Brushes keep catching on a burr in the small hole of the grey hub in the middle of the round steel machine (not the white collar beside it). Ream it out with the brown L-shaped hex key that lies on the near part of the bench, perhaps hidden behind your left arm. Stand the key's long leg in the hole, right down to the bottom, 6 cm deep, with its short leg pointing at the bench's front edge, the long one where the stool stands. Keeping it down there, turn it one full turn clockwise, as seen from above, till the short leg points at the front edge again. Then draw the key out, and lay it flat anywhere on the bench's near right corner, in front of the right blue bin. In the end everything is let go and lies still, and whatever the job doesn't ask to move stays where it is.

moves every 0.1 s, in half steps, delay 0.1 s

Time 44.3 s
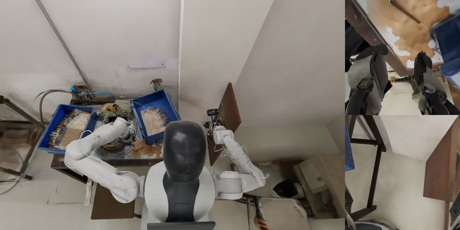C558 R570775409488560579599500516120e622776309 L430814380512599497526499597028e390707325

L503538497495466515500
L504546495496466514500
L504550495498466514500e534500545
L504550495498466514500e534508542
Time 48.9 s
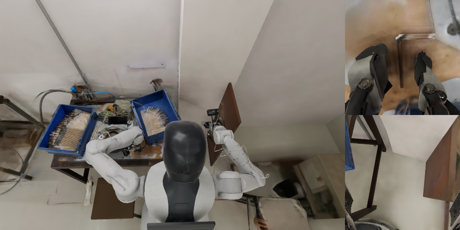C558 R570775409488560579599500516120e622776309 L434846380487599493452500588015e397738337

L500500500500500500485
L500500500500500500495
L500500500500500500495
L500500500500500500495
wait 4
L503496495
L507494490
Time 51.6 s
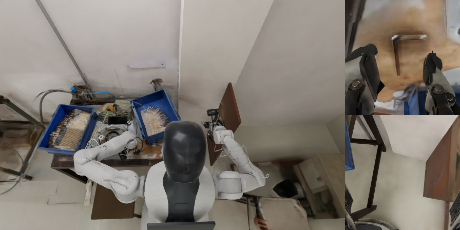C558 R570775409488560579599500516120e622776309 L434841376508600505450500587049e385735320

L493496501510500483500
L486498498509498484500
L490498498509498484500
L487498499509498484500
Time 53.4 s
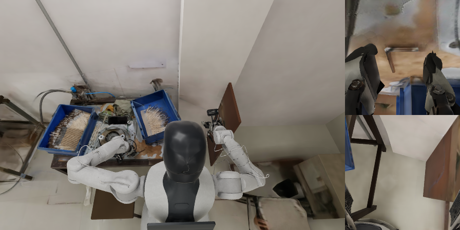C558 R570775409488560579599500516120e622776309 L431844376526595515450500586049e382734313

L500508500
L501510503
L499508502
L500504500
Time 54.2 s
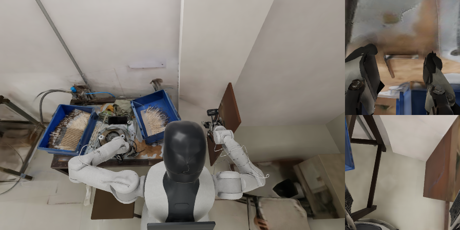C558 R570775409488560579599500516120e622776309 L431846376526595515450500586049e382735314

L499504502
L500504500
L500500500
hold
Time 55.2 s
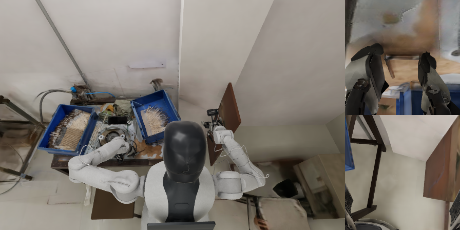C558 R570775409488560579599500516120e622776309 L431846376526595515450500586037e382735313

L499500502500500500464
L500500500
L498500499
L497500501
L500500500
L498452499501504503490
L497404497503506503490
L500404509511520505490
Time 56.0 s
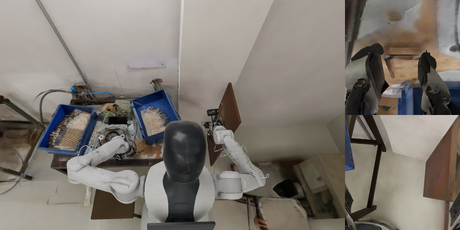C558 R570775409488560579599500516120e622776309 L430835375524596515454498589037e381732310

L496430509513532510490
L493454506512534512490
L493462506512534512490
L494466504512534512490
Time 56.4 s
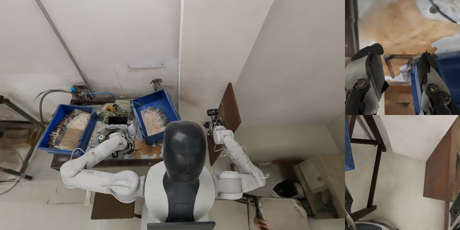C558 R570775409488560579599500516120e622776309 L427827376518597518478486597037e379728305

L495466506512534512490
L494468504510534511490
L493468506512536512490
L493468506512534512490
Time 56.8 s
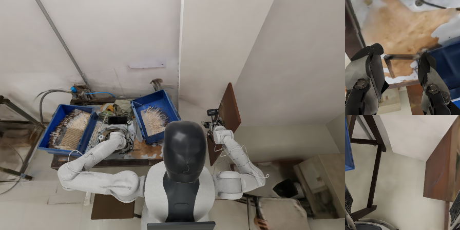C558 R570775409488560579599500516120e622776309 L424821377513597521506478597037e378726301

L494468504510534511490
L492468503511534514490
L489470504513532515490
L489474506513532515490
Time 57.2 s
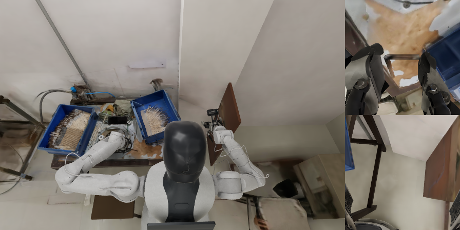C558 R570775409488560579599500516120e622776309 L421816377508596526529472592037e378725298

L483476508514530517490
L482478509515528520490
L483480508514528522490
L484482506514528522490
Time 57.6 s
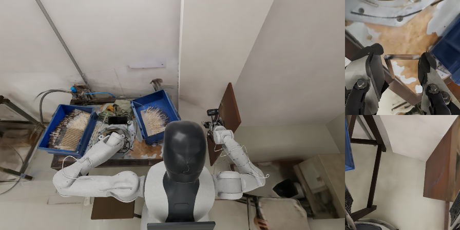C558 R570775409488560579599500516120e622776309 L416812380500593536553470579037e377724294

L482482505513528519490
L482484505513528519490
L480484506515526520490
L483486503513526519490
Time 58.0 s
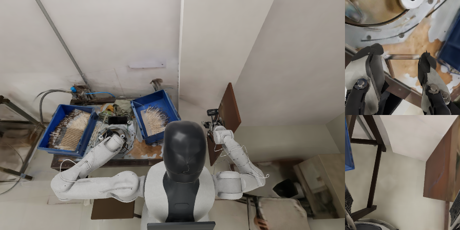C558 R570775409488560579599500516120e622776309 L411808382493587549575473560037e377723288

L481486502512528521490
L480486504512528521490
L480486504512526521490
L480486504512526521490
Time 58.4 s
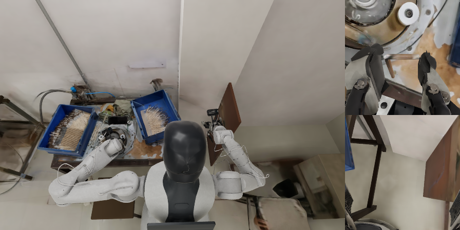C558 R570775409488560579599500516120e622776309 L406805384490581558588480543037e378721284

L480486504513528519490
L479486503515528520490e504474478
L477486503514526522490e505472480
L479494503511530518490
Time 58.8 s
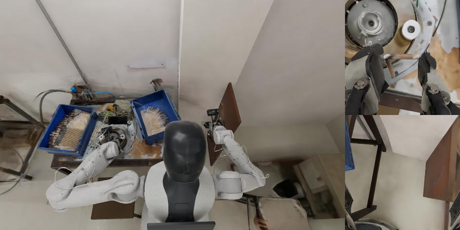C558 R570775409488560579599500516120e622776309 L402801386491572569597492521037e378718279

L481498509509532513490
L474504512508532506490
L478508514508534502490
L472512513506534501490
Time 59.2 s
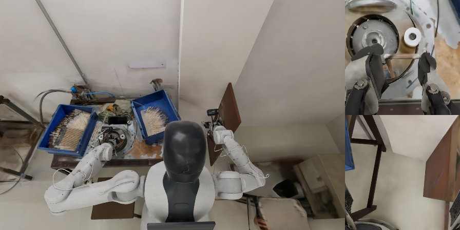C558 R570775409488560579599500516120e622776309 L399801389510565575599496490037e379716277

L476514513507536499490
L475512517507534499490
L477514516504534500490
L476512518506536501490
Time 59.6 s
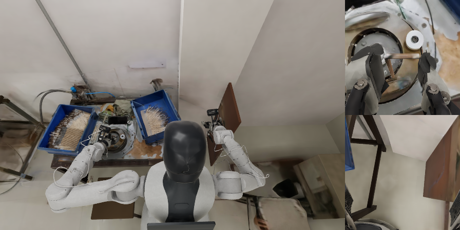C558 R570775409488560579599500516120e622776309 L395803392532561572593496462037e378718281

L478512519507536499490
L483508512504518500490
L483508512504516500490
L490508511504524500490
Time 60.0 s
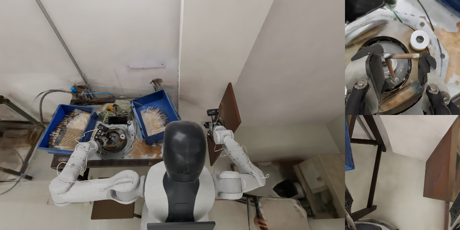C558 R570775409488560579599500516120e622776309 L393805395546558567583498445037e377722288

L485508513504520500490
L491502509503510499490
L492504507500508500490
L495504506503514499490
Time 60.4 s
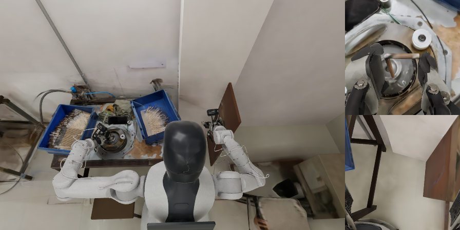C558 R570775409488560579599500516120e622776309 L391806396552557563578498438037e377725293

L493502510504516500490
L491504509504514500490
L492502512503512499490
L495502506500506500490
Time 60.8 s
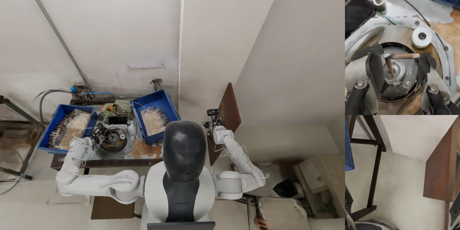C558 R570775409488560579599500516120e622776309 L390807397559556558571499429037e378728297

L497498505
L501496503
L501496503
L501496503
L503496503
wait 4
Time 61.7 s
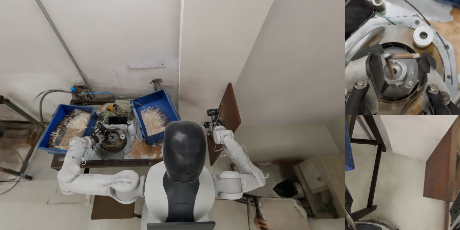C558 R570775409488560579599500516120e622776309 L390807398559556558570500429037e378729299

L501504503500500500505
L502508505
L504510506
L503510503
L504512502
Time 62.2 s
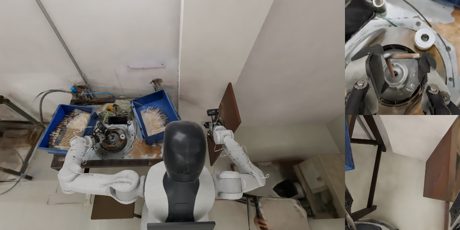C558 R570775409488560579599500516120e622776309 L391808399559555558570500429037e378729300

L503512503
L504514502
L504512502
L502514501500502500500
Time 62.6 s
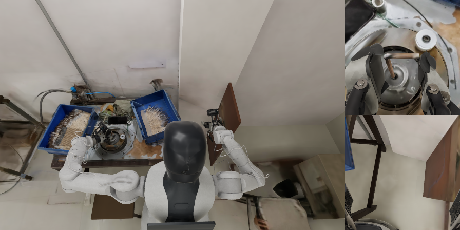C558 R570775409488560579599500516120e622776309 L392810400560555558570500429037e379730302

L500514500
L499516497
L500512496498502499500
L500512496
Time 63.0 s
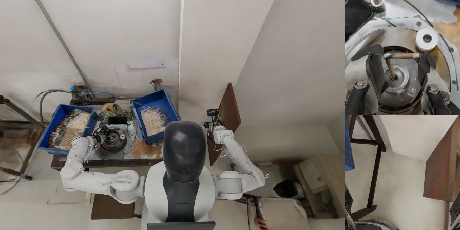C558 R570775409488560579599500516120e622776309 L392811400560555558569500428037e379731303

L499514497500502500500
L499518497
L499514497
L496512494497506503500
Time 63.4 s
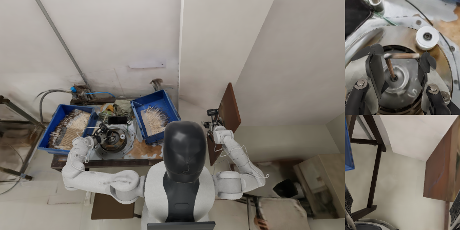C558 R570775409488560579599500516120e622776309 L392814400561555556568500426037e380733305

L494512493496510505500
L493510497496510505500
L496506498498506504500
L493506497497506505500
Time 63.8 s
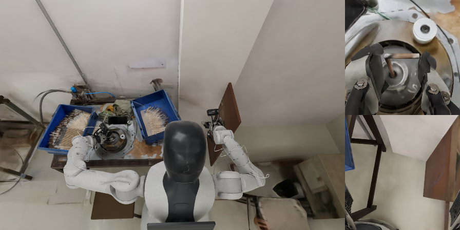C558 R570775409488560579599500516120e622776309 L391815399563558551563500422037e380734308

L491506491495512506500
L488506492495514506500
L491506496496508505500
L493508497494510508500e507492523
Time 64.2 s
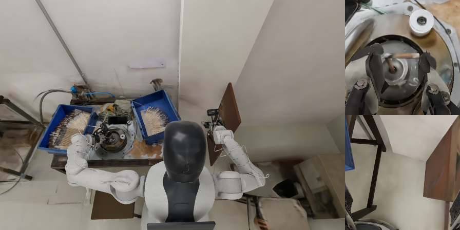C558 R570775409488560579599500516120e622776309 L390816398565562544556500417037e382734312

L492510494492516512500e511490534
L489508495492520512500
L491504496497512507500
L490506498495512511500
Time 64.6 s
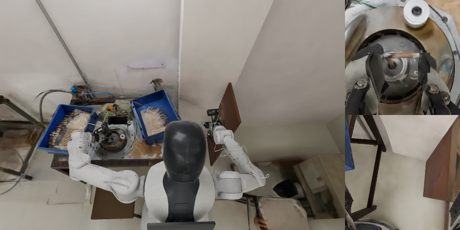C558 R570775409488560579599500516120e622776309 L389818397565568534546500411037e384733318

L491510496494518513500
L492510498494518513500
L490512498493518515500
L491512496493520515500
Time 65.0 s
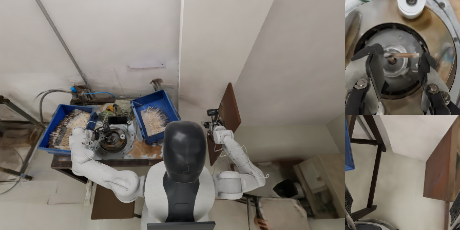C558 R570775409488560579599500516120e622776309 L387820396562576522533500406036e387733324

L492510498496520514500
L494506499498510510500
L494508499498510510500
L495510497497516512500e519492531
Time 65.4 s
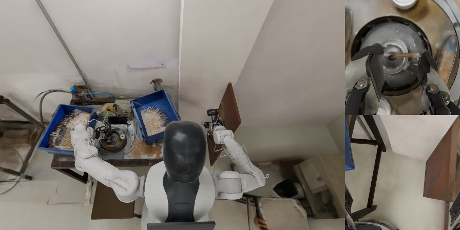C558 R570775409488560579599500516120e622776309 L387822396558580514523501403036e390733329

L494512499496518514500e523492535
L491508496497512512500
L492510498499512513500
L495512497497516516500
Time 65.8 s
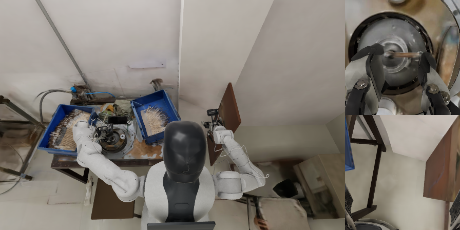C558 R570775409488560579599500516120e622776309 L386823395553585508514501401036e392732333

L496512498496516518500
L498506499499510511500
hold
hold
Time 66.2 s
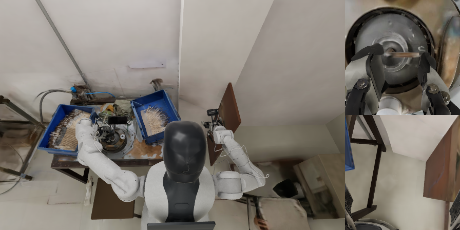C558 R570775409488560579599500516120e622776309 L386825396546588503506501400036e393731334

hold
L496502498
hold
hold
hold
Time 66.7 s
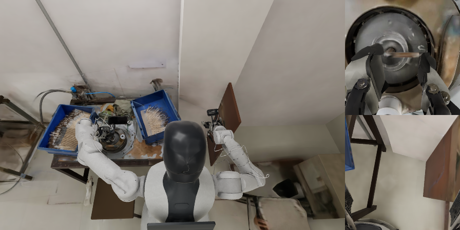C558 R570775409488560579599500516120e622776309 L385825395546589503506501400036e393731334

hold
L501500498497500501514
L501500498497500501514
L502500501500500500509
hold
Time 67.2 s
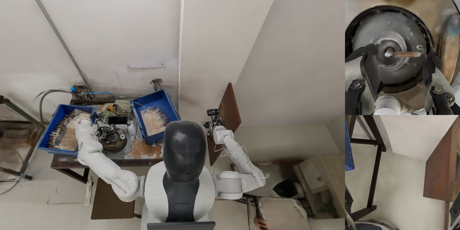C558 R570775409488560579599500516120e622776309 L385825395546589503506500400049e392730333

hold
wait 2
L512498499507500514500
L523496497516502527500
L543484502520504529500
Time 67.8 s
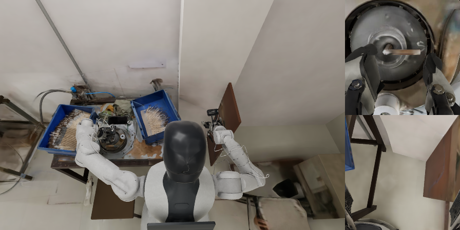C558 R570775409488560579599500516120e622776309 L386826395532594508506507400049e388726326

L546482506522504530500
L536486512522502528500
L527490517523498526500e487484465
L514494522522496523500e493488481
